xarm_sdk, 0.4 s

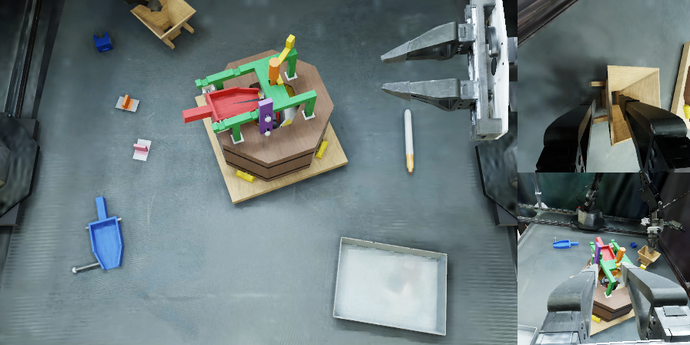R 19 -152 291, 6 98 -20, 98 -2 18, 26. L 311 194 51, 4 -65 -76, -61 -62 49, 27. Camera -247 -8 722, 33 1 -94, 0 -100 0
right.set_servo_cartesian([19.4, -152.2, 291.0, 136.9, -74.4, 130.8])
right.set_gripper_position(357)
left.set_servo_cartesian([311.3, 194.2, 51.2, 146.9, -25.2, -29.3])
left.set_gripper_position(369)

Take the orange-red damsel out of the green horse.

right.set_servo_cartesian([53.5, -126.9, 282.6, 147.8, -56.3, 119.8])
right.set_gripper_position(354)
left.set_servo_cartesian([313.5, 200.9, 71.9, 146.8, -26.8, -29.3])
left.set_gripper_position(375)
